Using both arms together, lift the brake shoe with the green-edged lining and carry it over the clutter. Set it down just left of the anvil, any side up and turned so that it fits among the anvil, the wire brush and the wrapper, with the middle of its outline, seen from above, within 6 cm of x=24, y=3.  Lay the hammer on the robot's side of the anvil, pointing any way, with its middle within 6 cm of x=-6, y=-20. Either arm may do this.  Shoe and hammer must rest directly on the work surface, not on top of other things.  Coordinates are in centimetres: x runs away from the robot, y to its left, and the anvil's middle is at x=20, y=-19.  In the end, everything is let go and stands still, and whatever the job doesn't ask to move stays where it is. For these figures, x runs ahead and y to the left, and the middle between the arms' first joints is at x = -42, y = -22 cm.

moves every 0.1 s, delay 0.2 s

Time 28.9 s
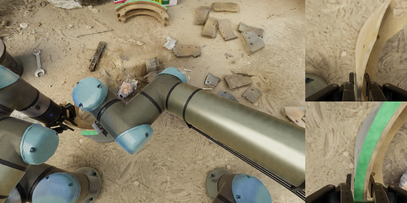C566 R476652295513598512430500572031 L418652288514599490553501585019

hold
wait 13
R500500500501500500493 L500500500500500500492
R500500500500500500493 L500500500500500500492
R500500500500500500493 L500500500500500500493
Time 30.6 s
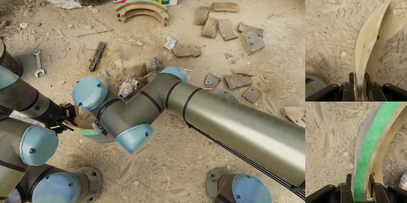C566 R475652295513599512430500572031 L417652288514599491553500585020

hold
hold
hold
hold
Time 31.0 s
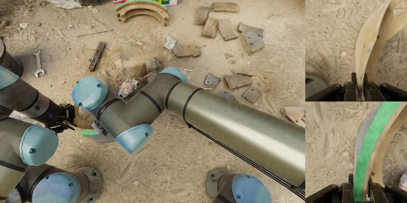C566 R475652295513598512430500572024 L417652288514599491553500585012

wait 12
R500500500500500500494 L500500500500500500494
R500500500500500500494 L500500500500500500494
R500500500500500500494 L500500500500500500495
hold
hold
hold
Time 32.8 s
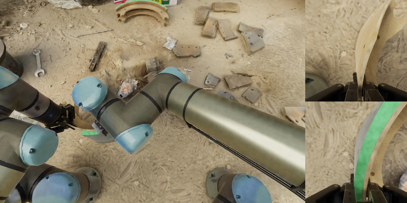C566 R475652295513598512430500572018 L417652288514599491553500585007

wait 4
R500500500500500500481 L500500500500500500493
R500500500500500500481 L500500500500500500493
R500500500500500500481 L500500500500500500493
hold
hold
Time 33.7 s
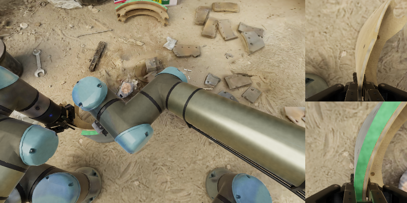C566 R475652295513599512430500572018 L417652288514599491553500585007

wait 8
R500499500 L500499500
R500497500 L500497500
R499496500 L500496500
R499495500 L500495501
R499494501 L500494502
R500493501 L500494502
R500492502 L500494502
R500492502 L500493502
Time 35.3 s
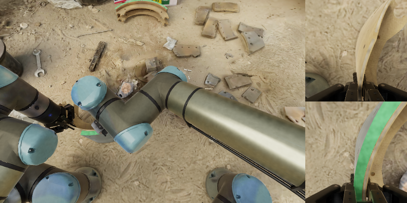C566 R475651295513599511430501572018 L417651287514599490553501585007

R499491502 L500493502
R499491502 L500492501
R499491502 L501492501
R499491502 L500492501
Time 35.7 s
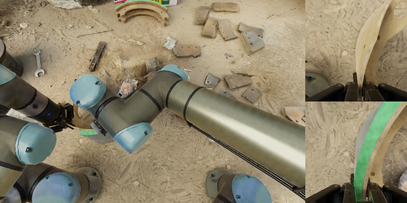C566 R475650295513599511430501572018 L417650288514599490553501585007

R500491501 L501492502
R500490501 L501491502
R500490501 L501491502
R499490502 L500492501
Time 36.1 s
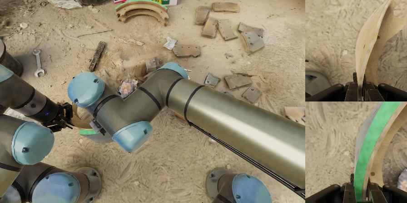C566 R475648295513599511430501572018 L417648288514599490553501585007

R499491502 L500492501
R499491502 L500492501
R499491501 L501492502
R500490501 L501492502
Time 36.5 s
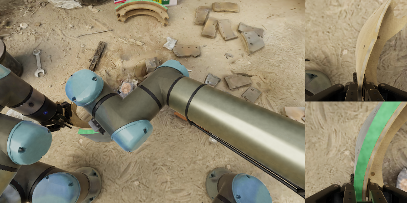C566 R475646295513599511430501572018 L417646288514599490553501585007

R500492501 L501493502
R499495502 L500496501
R499498502 L500499501
R499498502
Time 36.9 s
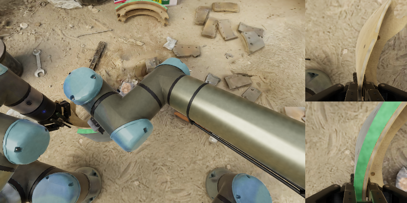C566 R475644295513599511430501572018 L417644288514599490553501585007

R500500500 L500500500
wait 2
R500498501
R500498501
R500498501
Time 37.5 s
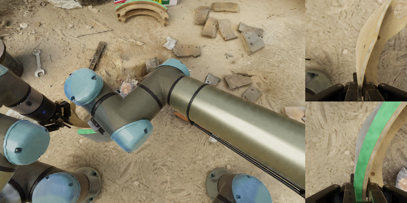C566 R475644295513599511430501572018 L417644288514599490553501585007

R500498501
R500498501
R500498501
R500498501
R500498501
R500498501
R500498501
R500498501
R500498501
R500498501
R500498501
R500498501
R500498501
R500498501
R500498501
R500498501
R500496501 L500498501
R500496501 L500497502
R500495502 L500496503
R499494503 L500495503
R499493504 L500493504
R499492505 L500492504
R499491506 L500492506
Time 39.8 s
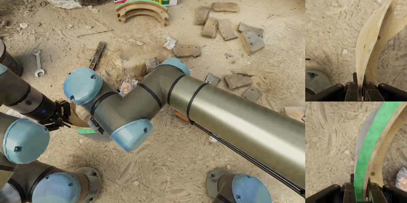C566 R475644295513599511430501572018 L417644288514599490553501585007

R499492506 L500492505
R499492506 L500493506
R499492506 L499492505
R499493506 L499493506
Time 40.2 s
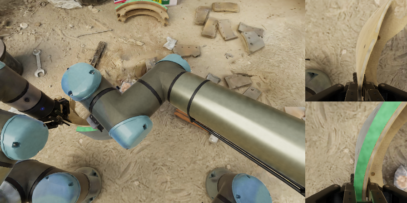C566 R475642296513599511430501572018 L417642289514599490553501585007

R498493507 L499492506
R499494507 L500494507
R499493508 L500493507
R499494508 L500494508
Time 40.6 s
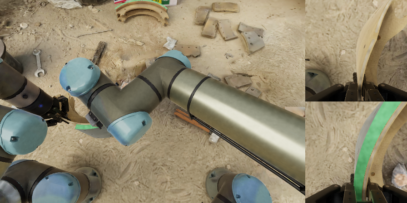C566 R475640298513599512430501572018 L417640291514599490553501585007

R498494508 L499493508
R498495508 L499494508
R499494509 L499493509
R499495509 L500494509
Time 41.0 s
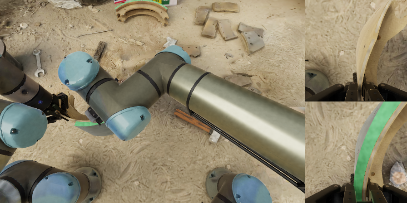C566 R475638300513599511430501572018 L417638293514599490553501585007

R499495510 L500494510
R499496509 L499495509
R498495510 L499494510
R498496510 L499495510
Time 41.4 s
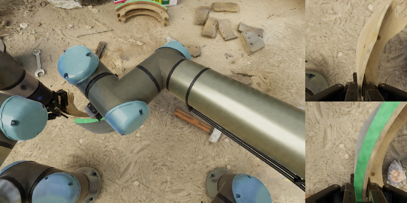C566 R474637303513599511430501572018 L416637296514599490553501585007

R499496511 L499495511
R499496511 L499496511
R499496511 L499496511
R498497511 L499496511
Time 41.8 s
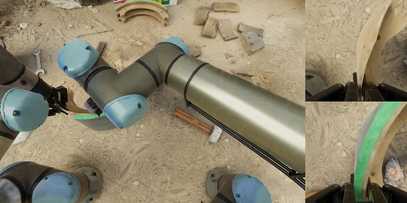C566 R474636306513599511430501572018 L416636299514598490553501585007

R498497511 L499496512
R498497512 L499496512
R499498512 L499497512
R499498512 L499497512
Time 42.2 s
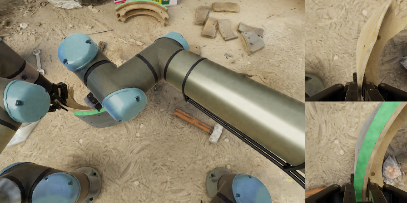C566 R474635310513599511430501572018 L416636303514599490553501585007

R499498511 L499497512
R498498513500497500490 L500497506500497500493
R498498514500493500490 L501497500500493500493
R497498515500489500490 L502497493501489500493
